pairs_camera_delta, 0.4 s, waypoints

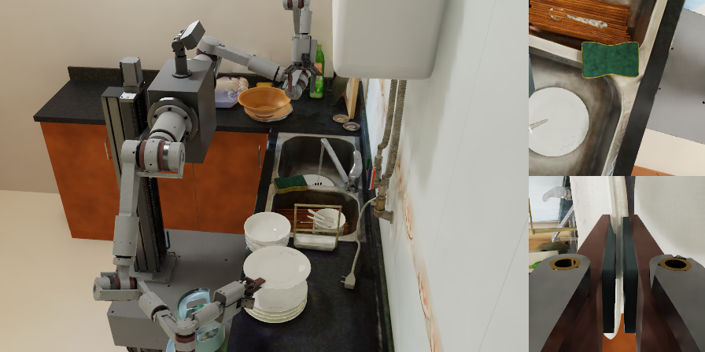R -14 306 1475, 54 -16 82, -19 93 30, 3. L 134 -304 1887, -5 97 22, -97 0 -23, 77. Camera 1215, 0 -83 -56

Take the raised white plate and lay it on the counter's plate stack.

R: position x=+1 y=+26 z=+21 rotation rx=+0.2 ry=+0.1 rz=-0.2 grip=-3 | L: position x=+0 y=+0 z=+0 grip=+1
